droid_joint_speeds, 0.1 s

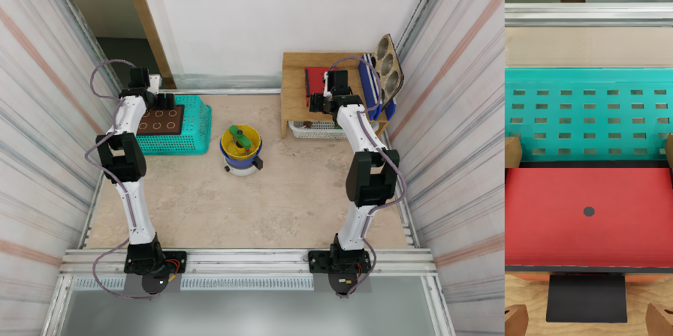R joints 4 109 95 -33 4 4, 526 -284 189, 69 -3 -72, -4 -100 1, 67. L joints 6 131 117 -37 3 3, 598 354 120, 62 1 -78, 2 -100 0, 81. Camera -168 -28 960, 48 1 -88, 0 -100 -1

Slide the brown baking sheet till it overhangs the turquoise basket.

[0.01, -0.15, 0.00, -0.15, 0.01, 0.01, 0.29, 0.00, -0.16, -0.26, 0.10, 0.00, 0.00, 0.12]
